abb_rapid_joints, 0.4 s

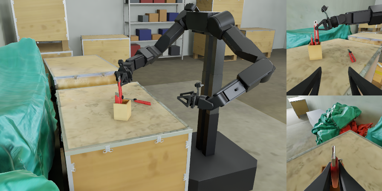R joints -49 0 52 -47 -40 21 15, 712 139 197, 49 81 -32, 84 -54 -8, 13. L joints -19 -50 -16 87 25 -30 43, 402 290 137, 70 -71 8, -71 -70 0, 48. Torso joints 51. Base. Camera 1046 1471 628, -32 -88 -34, -94 34 0
T_ROB_R: MoveAbsJ [-49.3,-0.2,52.2,-47.4,-39.6,21.4,14.6], vmax, fine, tool0;
T_ROB_R: g_MoveTo 12.6;
T_ROB_L: MoveAbsJ [-19.2,-50.4,-15.9,87.4,25.4,-29.6,43.1], vmax, fine, tool0;
T_ROB_L: g_MoveTo 48.5;
Set_torso [50.9];
Set_base [0.0,0.0,0.0];

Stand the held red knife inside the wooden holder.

T_ROB_R: MoveAbsJ [-48.7,-1.1,53.7,-40.4,-37.4,23.9,7.9], vmax, fine, tool0;
T_ROB_R: g_MoveTo 0.0;
T_ROB_L: g_MoveTo 50.1;
Set_base [-0.1,-0.2,0.0];
